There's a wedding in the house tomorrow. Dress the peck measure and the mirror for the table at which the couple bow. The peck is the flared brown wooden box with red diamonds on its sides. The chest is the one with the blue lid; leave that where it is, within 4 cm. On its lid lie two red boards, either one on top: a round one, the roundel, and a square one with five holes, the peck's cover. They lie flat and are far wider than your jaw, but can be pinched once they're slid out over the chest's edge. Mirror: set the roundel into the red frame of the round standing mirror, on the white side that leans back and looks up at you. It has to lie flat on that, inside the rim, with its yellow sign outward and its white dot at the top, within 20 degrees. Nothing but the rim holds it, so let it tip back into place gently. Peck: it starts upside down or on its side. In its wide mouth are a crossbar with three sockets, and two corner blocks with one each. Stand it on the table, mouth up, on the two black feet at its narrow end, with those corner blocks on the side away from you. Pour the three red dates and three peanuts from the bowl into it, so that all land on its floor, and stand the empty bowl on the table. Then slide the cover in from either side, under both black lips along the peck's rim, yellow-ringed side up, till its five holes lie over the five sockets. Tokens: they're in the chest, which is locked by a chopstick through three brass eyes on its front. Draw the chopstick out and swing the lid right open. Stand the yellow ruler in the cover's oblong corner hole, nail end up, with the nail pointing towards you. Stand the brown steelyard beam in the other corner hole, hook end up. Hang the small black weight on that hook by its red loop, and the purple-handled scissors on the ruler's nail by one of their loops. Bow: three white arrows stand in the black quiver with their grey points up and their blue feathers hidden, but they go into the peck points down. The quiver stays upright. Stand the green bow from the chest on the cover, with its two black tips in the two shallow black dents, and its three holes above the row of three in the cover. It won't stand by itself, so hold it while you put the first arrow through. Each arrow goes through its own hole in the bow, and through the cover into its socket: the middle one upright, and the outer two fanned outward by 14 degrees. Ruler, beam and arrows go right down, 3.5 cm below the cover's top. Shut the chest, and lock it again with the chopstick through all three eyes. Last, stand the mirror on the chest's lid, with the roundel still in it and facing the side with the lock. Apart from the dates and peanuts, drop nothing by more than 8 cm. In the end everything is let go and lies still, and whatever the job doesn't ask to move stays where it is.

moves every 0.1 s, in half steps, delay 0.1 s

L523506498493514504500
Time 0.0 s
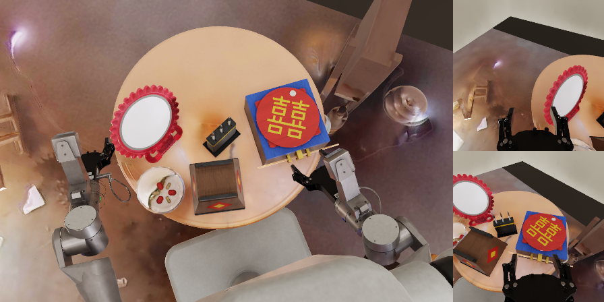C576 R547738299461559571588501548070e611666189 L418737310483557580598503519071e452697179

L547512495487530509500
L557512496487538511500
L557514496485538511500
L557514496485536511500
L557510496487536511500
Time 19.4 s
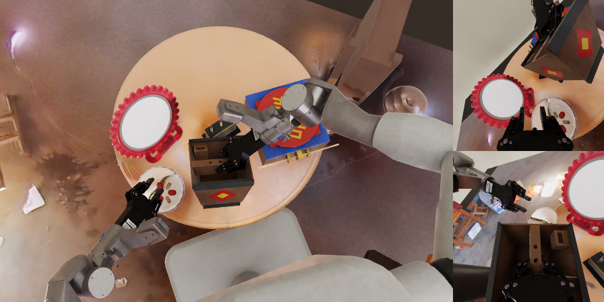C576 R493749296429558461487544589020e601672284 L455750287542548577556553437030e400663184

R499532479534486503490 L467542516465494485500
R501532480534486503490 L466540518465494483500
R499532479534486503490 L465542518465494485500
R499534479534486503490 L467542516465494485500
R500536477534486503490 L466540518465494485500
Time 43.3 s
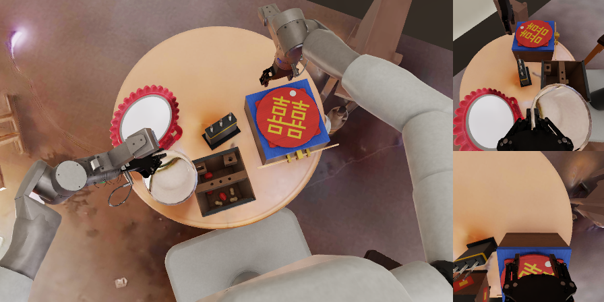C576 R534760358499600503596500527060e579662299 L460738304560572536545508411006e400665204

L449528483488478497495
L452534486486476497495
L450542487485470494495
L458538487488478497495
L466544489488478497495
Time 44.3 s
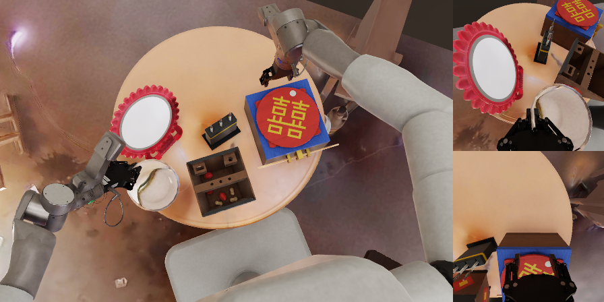C576 R534760358499600503596500527060e579662299 L443760299547576544578487439006e403670198

L496558499493484496495e528536505
L498552501495490497495e527534507
L500548500497492497495
L500538502
L498530501
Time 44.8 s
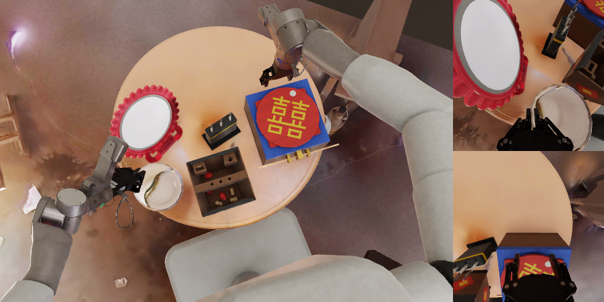C576 R534760358499600503596500527060e579662299 L442773299544577545583484447006e409677200

L500524500
L500518500
L500514502
L500510502
L500510502
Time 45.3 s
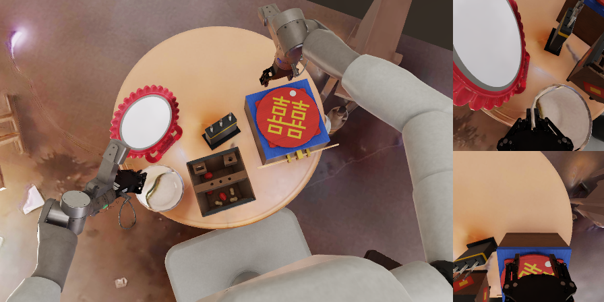C576 R534760358499600503596500527060e579662299 L442778300544577546583484447006e411679201

L499516498
L499518496
L500512494
L501508494
L501506494
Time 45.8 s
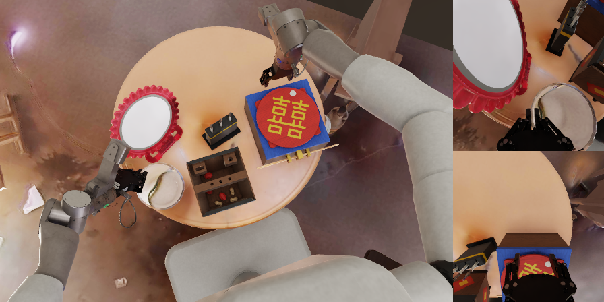C576 R534760358499600503596500527060e579662299 L442779300544577546583484447006e412680202

L502506492
L500506492
L500506492
L500506492
L500506492
L500506492
L500506494
L500506494
L500506494
L500506494
R502516499 L500504494498502500517
R505534497 L500504494498502500517
R506536493 L488474489499500498514
R503526495 L476446481
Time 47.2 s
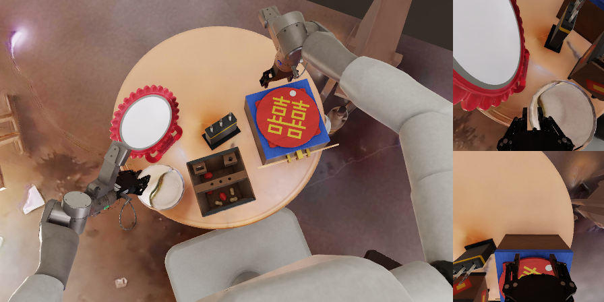C576 R535765358499600503596501527060e578663299 L443779298545578544582482446022e411679202

R500516498 L473448485
R502508499 L492442498496502491500
L511430507490504483500
L507414520490504483500
Re502488507 L503438519497502489500
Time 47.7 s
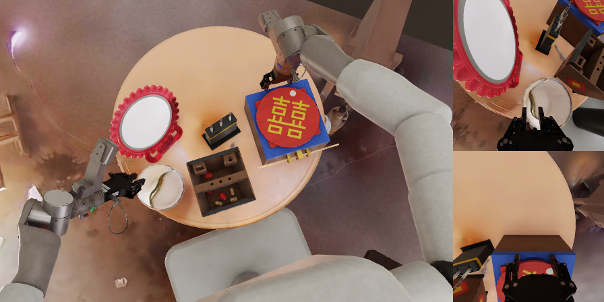C576 R535767358499600503596501527060e577663298 L442767294552577538580472446022e406674198

R501502494e509488506 L503438519497502487500
R506498493 L514430512490502483500
R503498488 L514416520490502481500
R501500490 L508440518495502486500
R501500488 L506442516495502486500
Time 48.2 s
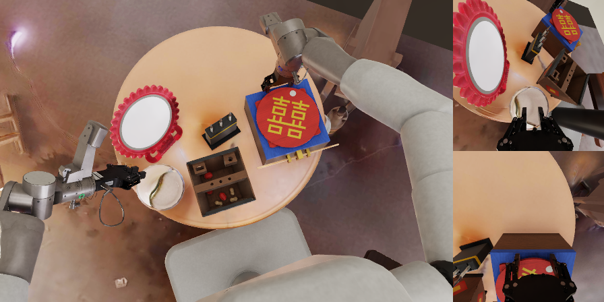C576 R536767356499600503596500527060e579662299 L445752296563572530573457448022e403670202

R504500484 L514432512490502483500
R504502483 L517418515490502481500
R501502488 L509442515495502488500
R502502486 L511444513495502486500
R502500484e518490502 L518434509490502481500e500496515
